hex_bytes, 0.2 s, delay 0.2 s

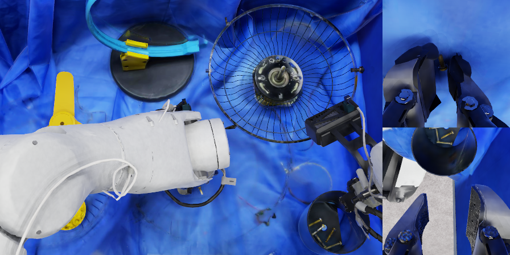R 249 768 113, 0 100 0, 89 -1 46, 35. L 2 1011 181, 0 100 0, 98 0 21, 8. Camera 1022, 0 96 27, 100 0 0

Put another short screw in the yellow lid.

800800800800800800B577F97FE7A7800800800FFF
